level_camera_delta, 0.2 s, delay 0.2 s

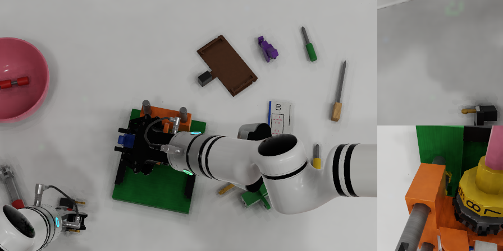R -100 945 273, -66 69 31, -20 24 -95, 25. L -196 1001 166, 4 97 26, -99 0 13, 23. Camera 1035, 0 95 30, 100 0 0

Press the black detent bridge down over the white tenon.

R500500500500500500501 L502511501500500500499
